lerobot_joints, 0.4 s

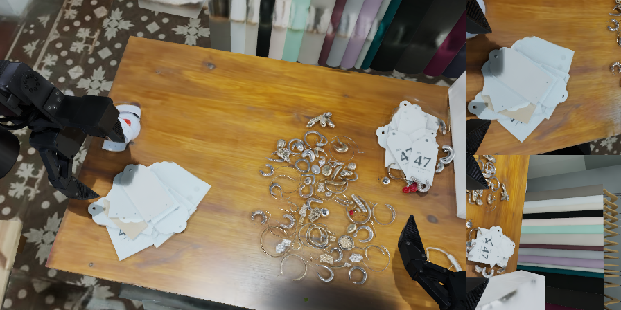R joints 45 -10 -6 -146 -10 21 5, 378 -228 155, 95 13 -27, 14 -99 0, 103. L joints -24 58 -22 -100 -10 11 -92, 406 313 82, -9 -33 -94, -98 18 3, 103. Camera 150 65 786, 41 5 -91, 12 -99 0
{"right_j1.pos": 44.6, "right_j2.pos": -9.6, "right_j3.pos": -5.9, "right_j4.pos": -146.1, "right_j5.pos": -9.7, "right_j6.pos": 20.6, "right_j7.pos": 4.6, "right_grip.pos": 100, "left_j1.pos": -24.1, "left_j2.pos": 58.2, "left_j3.pos": -22.3, "left_j4.pos": -100.0, "left_j5.pos": -9.9, "left_j6.pos": 11.1, "left_j7.pos": -92.0, "left_grip.pos": 100}

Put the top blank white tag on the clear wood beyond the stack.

{"right_j1.pos": 44.6, "right_j2.pos": -9.6, "right_j3.pos": -5.9, "right_j4.pos": -146.1, "right_j5.pos": -9.7, "right_j6.pos": 20.6, "right_j7.pos": 4.6, "right_grip.pos": 100, "left_j1.pos": -33.1, "left_j2.pos": 56.4, "left_j3.pos": -33.6, "left_j4.pos": -97.8, "left_j5.pos": -14.1, "left_j6.pos": 4.2, "left_j7.pos": -92.9, "left_grip.pos": 100}
